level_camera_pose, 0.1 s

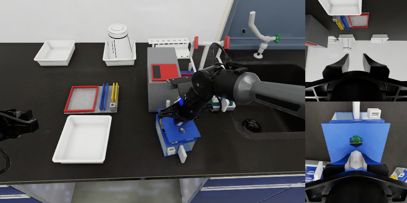R 101 475 337, -14 97 20, -96 -9 -25, 20. L -296 334 244, 5 54 84, -100 3 4, 30. Camera 604, 2 75 66, 100 -3 0
R525619334486597520404491475020 L426584311505554584400503504030

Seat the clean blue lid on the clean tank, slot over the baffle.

R525621335484597520403489477000 L426583311505554584400503504030
